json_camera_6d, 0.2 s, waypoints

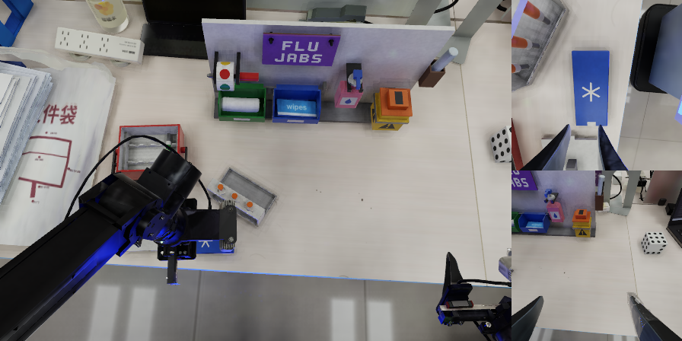R 306 122 542, -3 -67 74, 100 -3 1, 83. L -115 110 688, 17 29 94, 3 95 -30, 26. Camera 759, 1 -31 -95
{"right": {"position": [0.306, 0.122, 0.542], "rotation": [-0.015, -0.744, -0.668, 0.999, -0.031, 0.013], "gripper": 0.083}, "left": {"position": [-0.115, 0.110, 0.688], "rotation": [0.986, -0.080, -0.149, 0.033, 0.954, -0.298], "gripper": 0.026}}

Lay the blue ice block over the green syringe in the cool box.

{"right": {"position": [0.306, 0.122, 0.542], "rotation": [-0.014, -0.744, -0.668, 0.999, -0.031, 0.013], "gripper": 0.084}, "left": {"position": [-0.116, 0.114, 0.688], "rotation": [0.986, -0.078, -0.148, 0.028, 0.948, -0.317], "gripper": 0.026}}
